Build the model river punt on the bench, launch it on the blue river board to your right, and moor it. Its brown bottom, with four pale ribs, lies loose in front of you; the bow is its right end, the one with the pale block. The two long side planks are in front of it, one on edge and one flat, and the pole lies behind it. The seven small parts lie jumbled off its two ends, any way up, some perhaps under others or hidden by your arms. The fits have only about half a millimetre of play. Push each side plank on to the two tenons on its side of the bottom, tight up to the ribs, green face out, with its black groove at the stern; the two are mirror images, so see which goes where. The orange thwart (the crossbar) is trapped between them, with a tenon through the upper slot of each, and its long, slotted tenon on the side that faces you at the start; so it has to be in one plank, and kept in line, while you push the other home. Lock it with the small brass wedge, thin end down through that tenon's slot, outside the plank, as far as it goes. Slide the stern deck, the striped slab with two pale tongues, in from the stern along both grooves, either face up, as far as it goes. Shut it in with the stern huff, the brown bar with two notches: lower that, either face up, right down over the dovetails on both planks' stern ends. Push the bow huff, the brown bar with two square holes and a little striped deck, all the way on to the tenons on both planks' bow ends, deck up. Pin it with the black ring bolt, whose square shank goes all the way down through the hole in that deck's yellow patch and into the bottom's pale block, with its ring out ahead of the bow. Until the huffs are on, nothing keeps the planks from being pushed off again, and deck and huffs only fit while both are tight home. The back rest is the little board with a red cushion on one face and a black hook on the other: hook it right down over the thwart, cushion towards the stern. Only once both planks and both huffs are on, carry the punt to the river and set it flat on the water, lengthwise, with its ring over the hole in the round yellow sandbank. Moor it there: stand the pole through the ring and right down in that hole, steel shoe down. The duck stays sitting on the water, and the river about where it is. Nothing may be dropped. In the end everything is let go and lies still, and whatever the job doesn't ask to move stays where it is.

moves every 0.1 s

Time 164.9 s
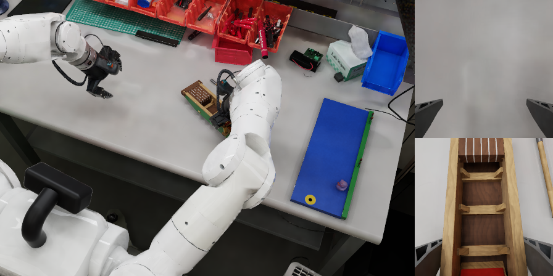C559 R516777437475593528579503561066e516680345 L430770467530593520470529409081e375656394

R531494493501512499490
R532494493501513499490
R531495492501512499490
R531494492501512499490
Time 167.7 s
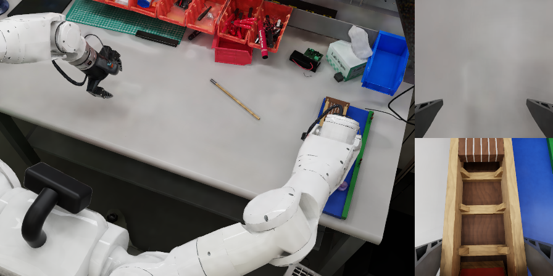C559 R588779414517588545593500464066e533685321 L430770467530593520470529409081e375656394

R507500503502502499490
R507501502
R504500502502502500490
R502498503
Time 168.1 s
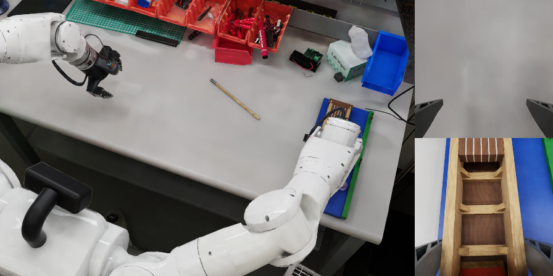C559 R590781414519587545593500462066e534687322 L430770467530593520470529409081e375656394

R502496504
R501496504
R501495504
R501496503
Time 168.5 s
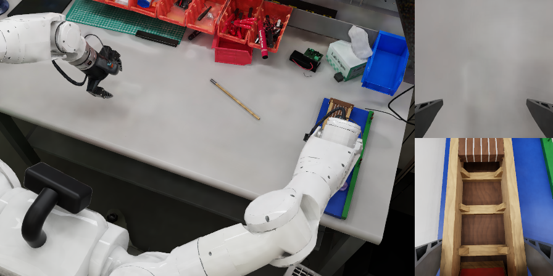C559 R590780414519587546592500462066e534687321 L430770467530593520470529409081e375656394

R501497502
R500498501
hold
hold
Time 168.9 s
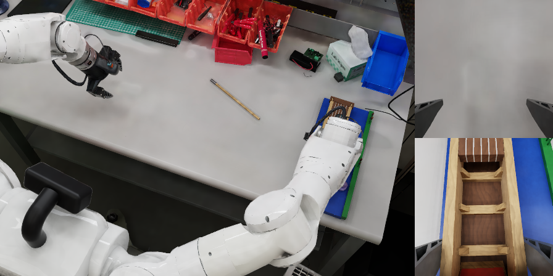C559 R590780415519587546592500462066e534686321 L430770467530593520470529409081e375656394

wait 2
R500503500
R500505500
R500506499
R500505499
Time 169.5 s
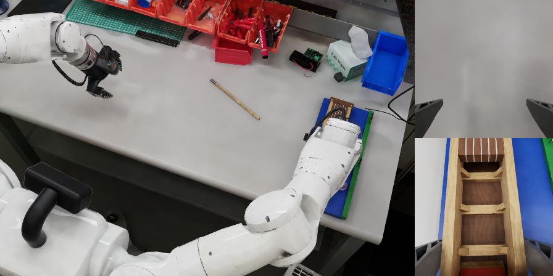C559 R590781415519587546592500462066e534687322 L430770467530593520470529409081e375656394

R500504499
R500504499
R500503499
R499502499
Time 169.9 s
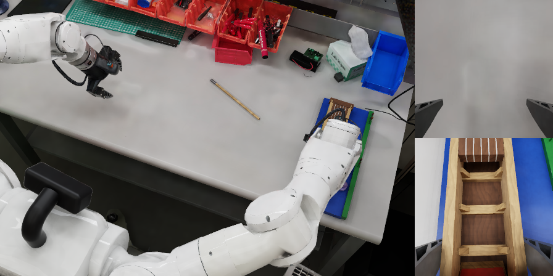C559 R590781415519587546592500462066e534687322 L430770467530593520470529409081e375656394

R499502499499499500514
R500502499499499500509
R500502499499500500507
R499504497
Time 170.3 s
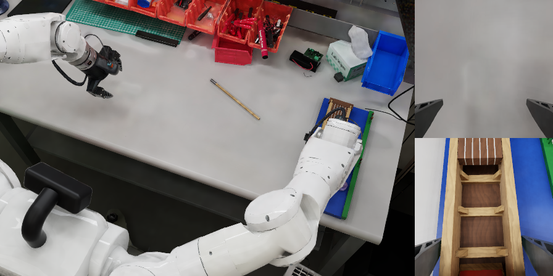C559 R591781415519586547593500462074e534687322 L430770467530593520470529409081e375656394

R498503498
R499502499
R499488496
R498473493500499500500
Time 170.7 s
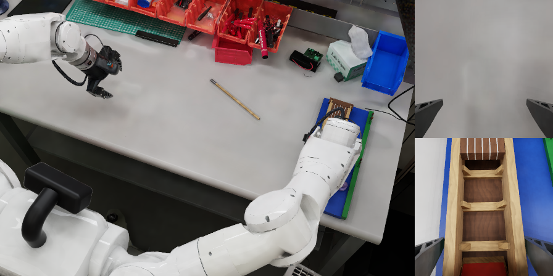C559 R590781414518587545593500462074e534687321 L430770467530593520470529409081e375656394

R495460499501493500500
R491457504501487500500
R484470513502485500500
R477484520502486500500
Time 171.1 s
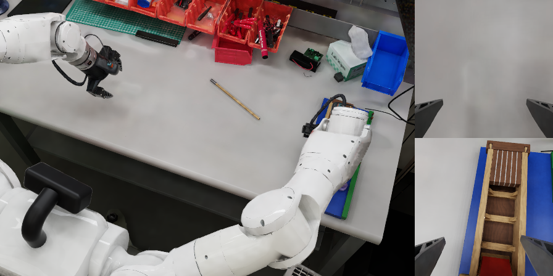C559 R584766417509586549598501479074e532681320 L430770467530593520470529409081e375656394

R478495517501488500500
R476497519501489499460
R474499520501488499460
R470500522502487500460
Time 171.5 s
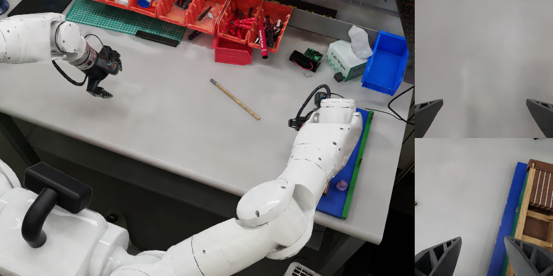C559 R573765425501585552600501497036e530681324 L430770467530593520470529409081e375656394

R472501521502487500474
R471501522502487500486
R472500522502488499495
R471500522503488499500
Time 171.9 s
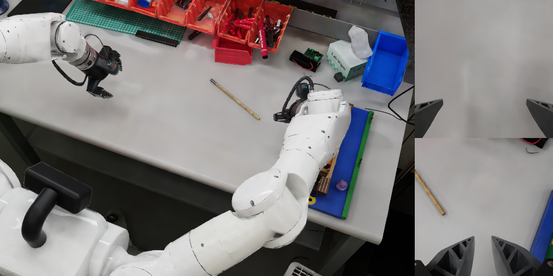C559 R562765433492584554599501514016e529682329 L430770467530593520470529409081e375656394

R470500522503487500500
R471501521503488500500
R472501522503488499500
R471501522503488499500
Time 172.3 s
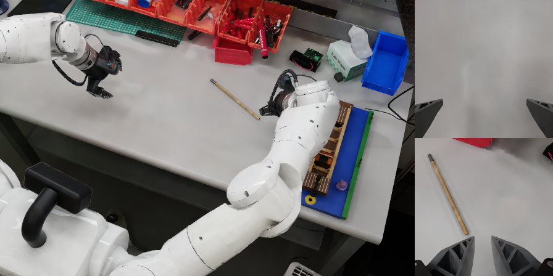C559 R550765442482581556595499532016e527683334 L430770467530593520470529409081e375656394

R471501522504488499500
R471503521504487499500
R471505521505487499500
R475505519504489500500
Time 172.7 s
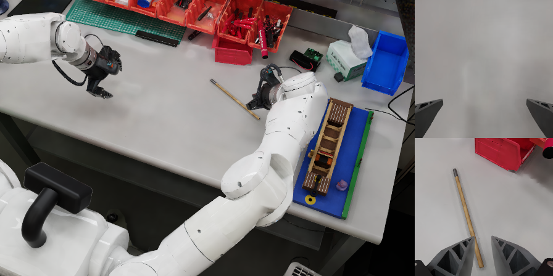C559 R539765451473577557588495548016e524687340 L430770467530593520470529409081e375656394

R477513516505488500500
R480518515506487499500
R484518509504490499500
R493517505503493500500
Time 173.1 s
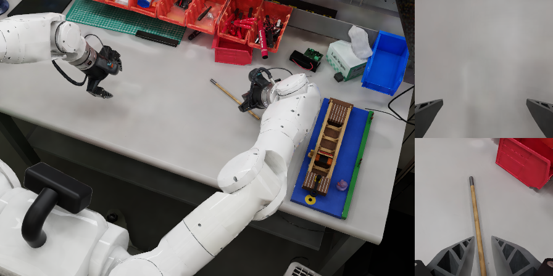C559 R532770456465574558580491560016e523693345 L430770467530593520470529409081e375656394

R498517502503494500500
R501519499502495500500
R499515499502496500500
R500512500502497499500
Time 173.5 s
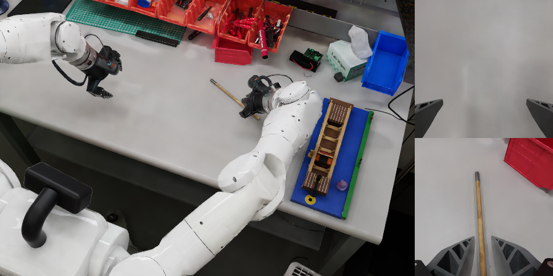C559 R531777456460571558575488566016e523699347 L430770467530593520470529409081e375656394

R500510500
R501508501501498500500
R500507501501497500500
R500508501501498500500
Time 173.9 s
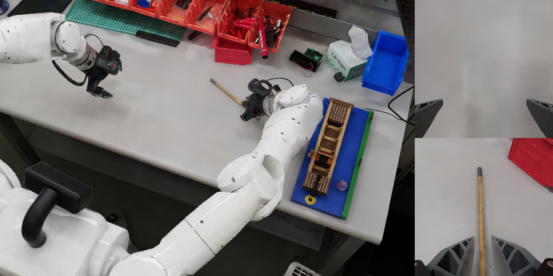C559 R531779456459571558573487568016e523702348 L430770467530593520470529409081e375656394

R499507500501498500500
R499504500
hold
hold
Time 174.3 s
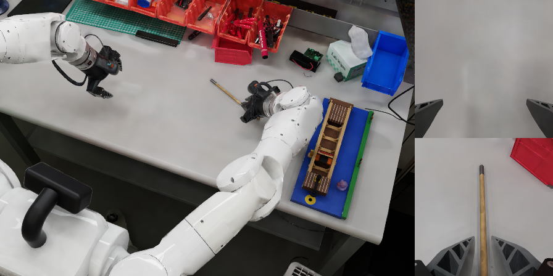C559 R531781456458570558572487569016e523704349 L430770467530593520470529409081e375656394

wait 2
R497505505
R494510509
R492511508
R494510506
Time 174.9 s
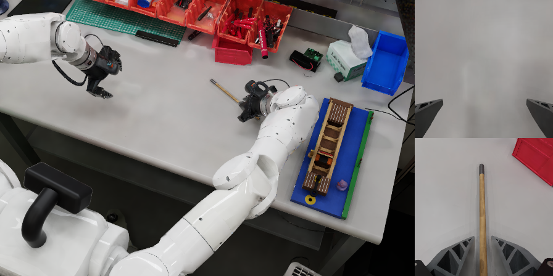C559 R529784459458570558571486569016e520708351 L430770467530593520470529409081e375656394

R496507506
R496507505
R495506505
R496505504
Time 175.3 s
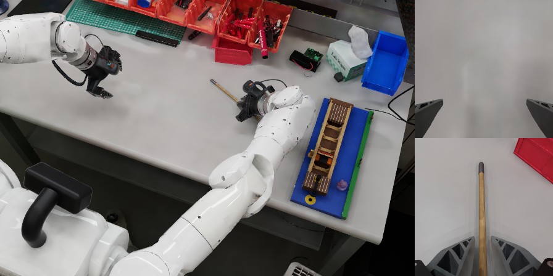C559 R528786460458570558571486569016e519711353 L430770467530593520470529409081e375656394

R496505504
R497505504
R498503503
R498502502
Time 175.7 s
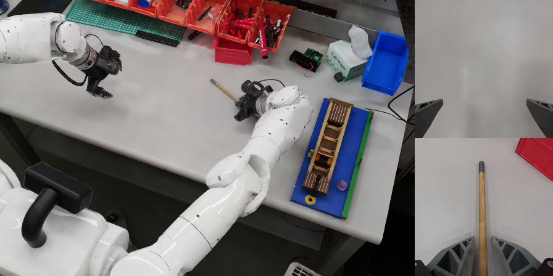C559 R527788462458570557571486569016e517714355 L430770467530593520470529409081e375656394

R499500501
hold
R500499500500500500485
R500499500500500500485
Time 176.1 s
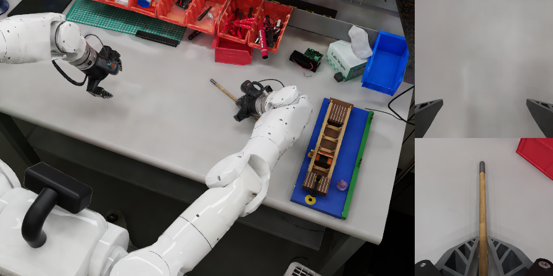C559 R527788462458570557571486569007e517714355 L430770467530593520470529409081e375656394

R501499500500500500494
R501500500500500500494
R500501500500500500494
hold
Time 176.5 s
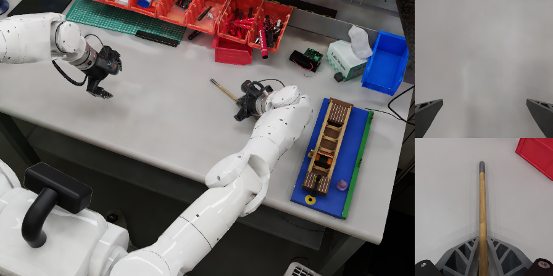C559 R527788462458570557571486569007e517714355 L430770467530593520470529409081e375656394

hold
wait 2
R500493500
R500486500
R506478493502499495494
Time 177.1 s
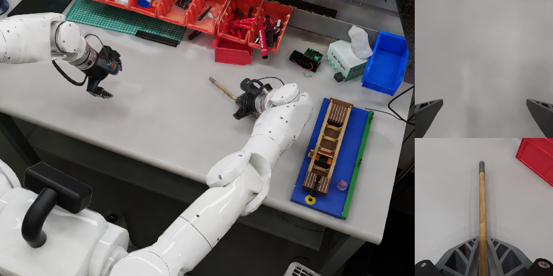C559 R527785462458570557571485569007e518709353 L430770467530593520470529409081e375656394

R511474486503498491494
R515471476503497487494
R518472472503496483494
R517475469502494482494
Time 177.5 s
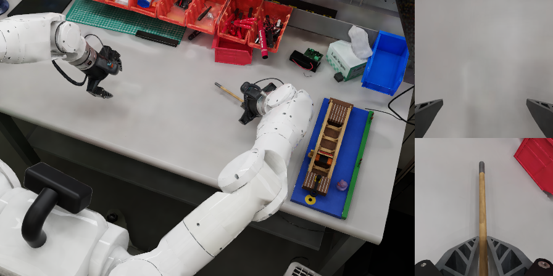C559 R532777452470576558562470572007e523690343 L430770467530593520470529409081e375656394

R517476470503494482494
R510484482502497490494
R510486481501497490494
R514485476501495485494
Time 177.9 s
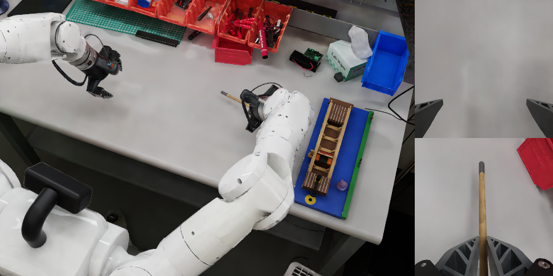C559 R537771443481579558550457575007e523678335 L430770467530593520470529409081e375656394

R510488482501496490494
R510485482501496490494
R514486475500495485494
R510487482500497489494
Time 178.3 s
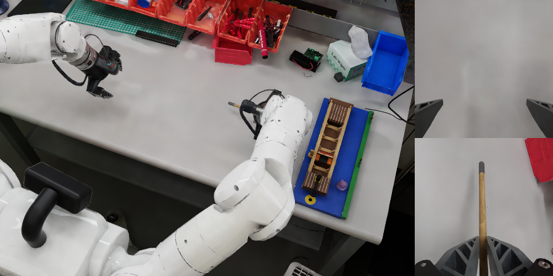C559 R541767436491581557538450577007e521670328 L430770467530593520470529409081e375656394

R509486482499497489494
R514485475499495485494
R510488483499496490494e496487483
R510487482499496490494
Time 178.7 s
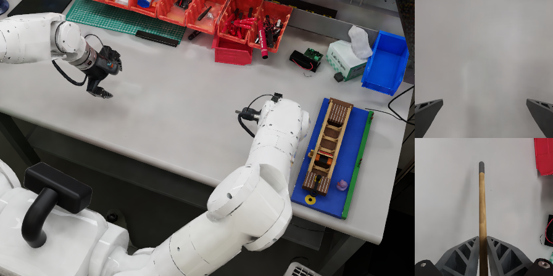C559 R545762428501583556526446580007e518663322 L430770467530593520470529409081e375656394

R513485476498494486494
R509488482499496490494
R510487483498496489494
R514486475497495485494
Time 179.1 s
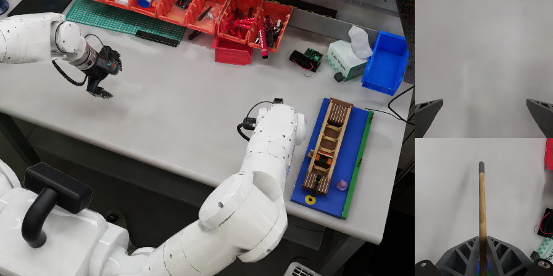C559 R550758419512584553509446583007e514657315 L430770467530593520470529409081e375656394

R510488483498497490494
R509487482498496490494
R513485475496494485494
R510488482497496490494
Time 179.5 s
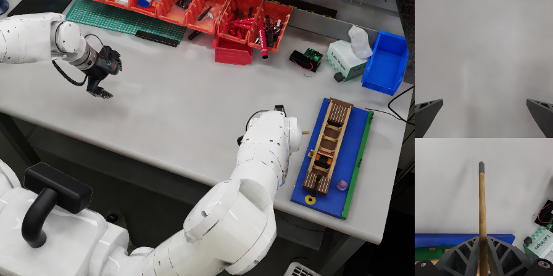C559 R555753411523583551495449586007e509652310 L430770467530593520470529409081e375656394

R510487483497496490494
R514486475494495486494
R510489482496497490494
R510487482496496490494
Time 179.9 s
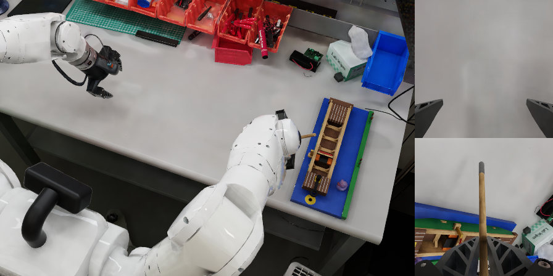C559 R558749404531582548484455588007e504649306 L430770467530593520470529409081e375656394

R514485475494494486494
R509488482496497490494
R509488482496497490494
R513486476493495487494
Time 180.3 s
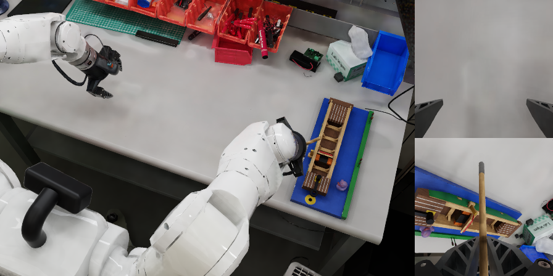C559 R563744395542579544470467589007e498646302 L430770467530593520470529409081e375656394

R510489482495497491494
R510488482495497491494
R513487476492495488494
R510489482494497491494
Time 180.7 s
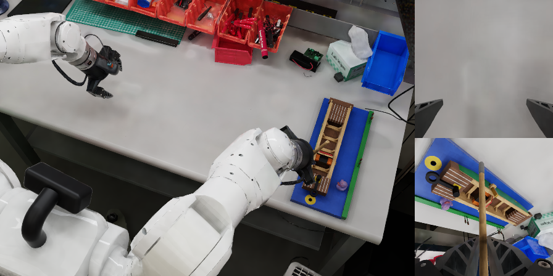C559 R567740388550577540462478590007e492644300 L430770467530593520470529409081e375656394

R508491484495497492494
R509492483494497491494e491498492
R509492482494497492494
R506494488496498494494
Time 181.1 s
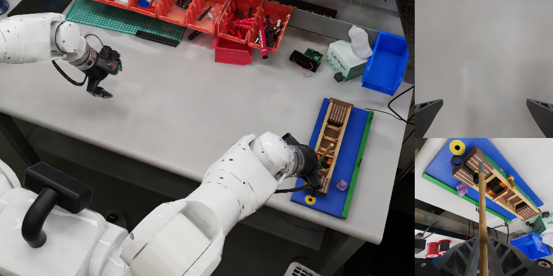C559 R571736381558573536456491589007e489643297 L430770467530593520470529409081e375656394

R505499490497499495494
R504503492497499496494
R503505492497499497494
R503505494498499498494
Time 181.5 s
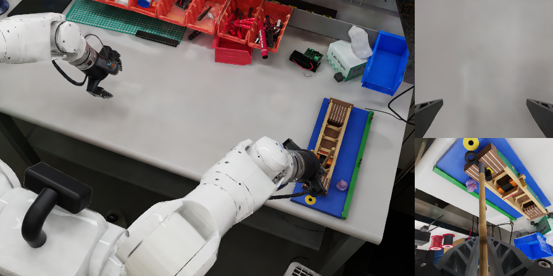C559 R573737378561572534455496589007e487642298 L430770467530593520470529409081e375656394

R503506494498499498494
R503505494498499497494
R502506494497499497494
R501504496
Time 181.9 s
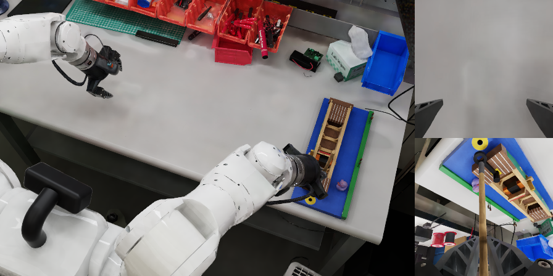C559 R574739376563570533454501589007e487642298 L430770467530593520470529409081e375656394

R501502498
hold
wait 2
R500502500
R500504500500500501494
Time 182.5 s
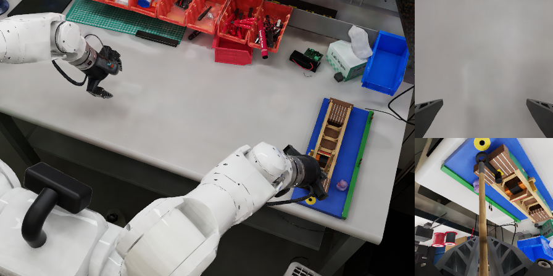C559 R574739376563570532454501589007e487642299 L430770467530593520470529409081e375656394

R500504500
R500503500
R500503501
R500503501
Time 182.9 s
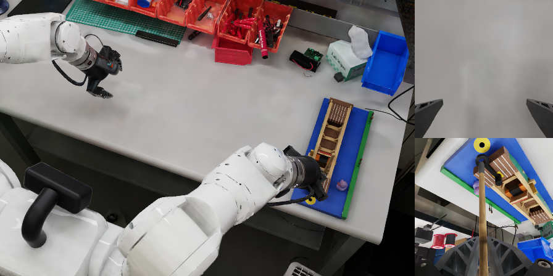C559 R574740376563571532454501589007e488642299 L430770467530593520470529409081e375656394

R499502500
R499502500
R499502500
R500502500
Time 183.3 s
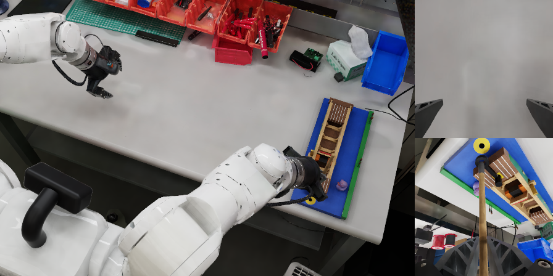C559 R574741376563571532454501589007e488642300 L430770467530593520470529409081e375656394

R500503500
R500503500
R499504500
R499505500
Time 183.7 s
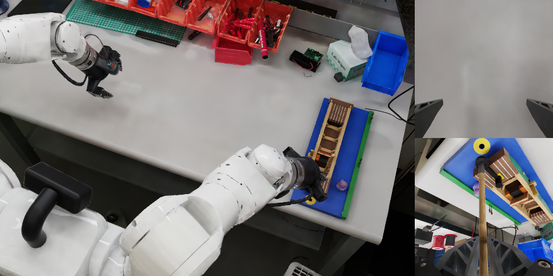C559 R574742376563571532454501589007e488643300 L430770467530593520470529409081e375656394

R499504500
R499502500
hold
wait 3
R500503500
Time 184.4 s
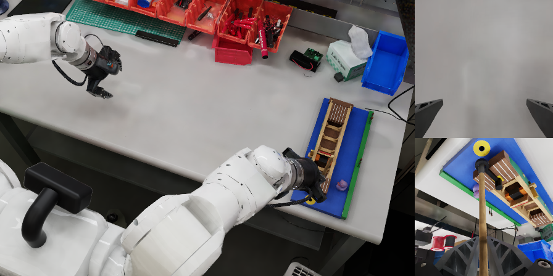C559 R574743376563571532454501589007e489643300 L430770467530593520470529409081e375656394

R500505500
R499509500
R500511500
R500514499
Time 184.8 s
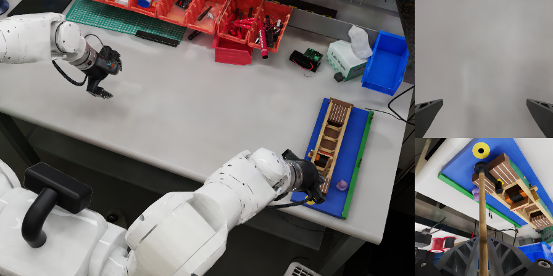C559 R574746376563571533453501589007e491643302 L430770467530593520470529409081e375656394

R499514499499500501494
R499514499
R500511500
R499508500
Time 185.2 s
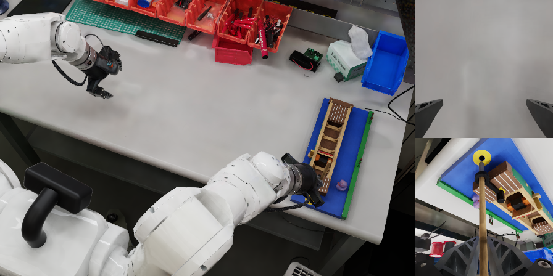C559 R574750376563571532454501589007e493644304 L430770467530593520470529409081e375656394

R499506500
R499506500
R499505500
R499504500
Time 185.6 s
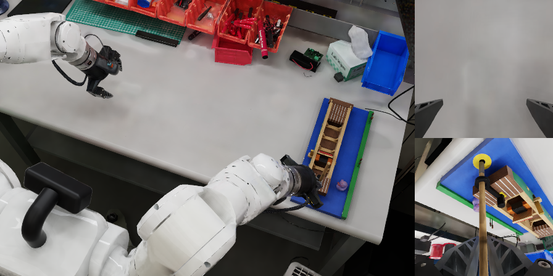C559 R574752376562571532454501589007e494644305 L430770467530593520470529409081e375656394

R500503500
R499503500
R499502500
R500502500
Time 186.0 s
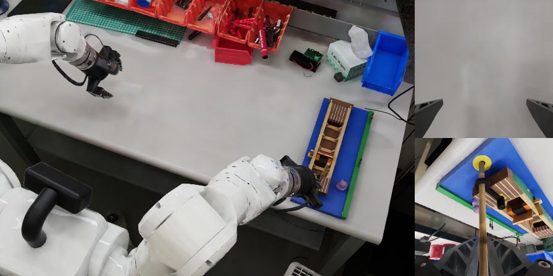C559 R574753376562571532454501589007e494645305 L430770467530593520470529409081e375656394

R500502500
R500502500
R500503500
R500505500
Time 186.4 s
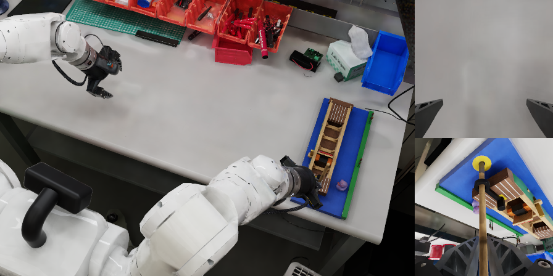C559 R574754376562571532454501589007e495645306 L430770467530593520470529409081e375656394

R499504500
R499502499
hold
hold
R500503499
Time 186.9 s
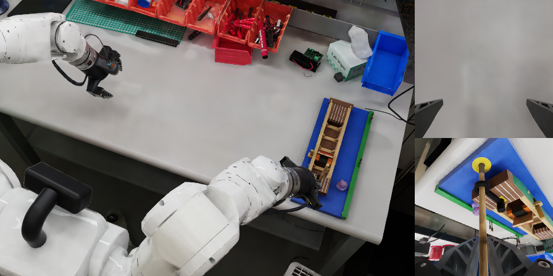C559 R574754376562571532453501589007e495645306 L430770467530593520470529409081e375656394

R500506499
R500508499
R500508499
R500506499
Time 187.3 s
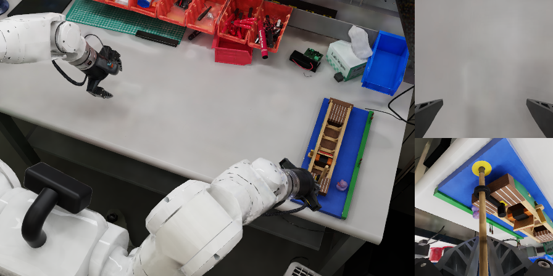C559 R574756376563571532453501588007e496646307 L430770467530593520470529409081e375656394

R499503499
R499502499
R499502498
R499502498
R499502499
R499502499
R499502499
R499502499
R499502499
R499502499
R499502499
R499502499
R499502499500500500524
R499502499500500500524
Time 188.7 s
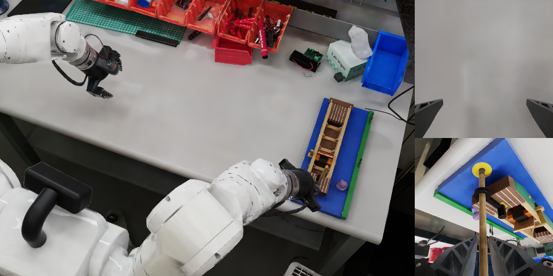C559 R574757376562571532453501588012e497646307 L430770467530593520470529409081e375656394

R500500500501500500518
R503497502
R502497501
R501498501
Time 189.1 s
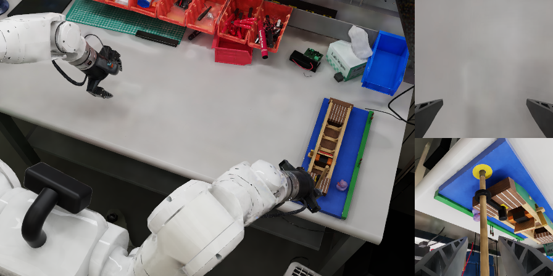C559 R574757375562571532454500589030e497646307 L430770467530593520470529409081e375656394

hold
R495494498
R490489495
R483483491
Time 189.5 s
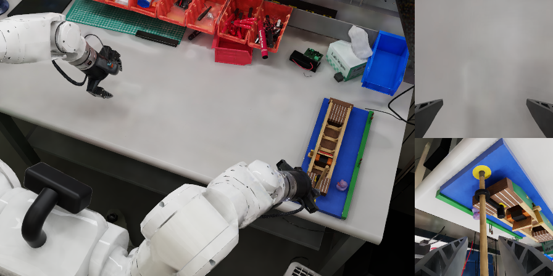C559 R572756375562571533453500588030e495645305 L430770467530593520470529409081e375656394

R479478489
R478477490
R480477491
R484482492
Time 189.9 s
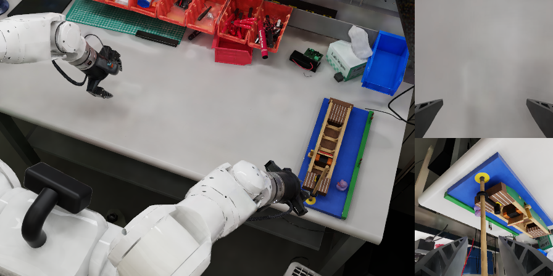C559 R563747370562571532453500588030e484642296 L430770467530593520470529409081e375656394

R488486494
R494492497
R498497500
hold
